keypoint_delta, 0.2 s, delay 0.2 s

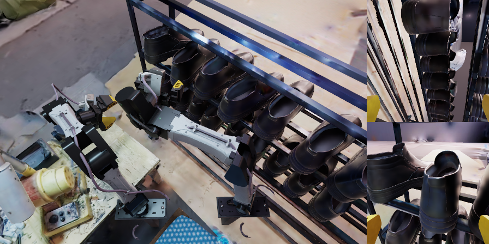R -71 529 497, 33 5 94, 94 0 -34, 93. L -290 698 490, 73 37 58, 32 -93 19, 94. Camera 934, -1 85 53, 100 1 0

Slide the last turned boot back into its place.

done
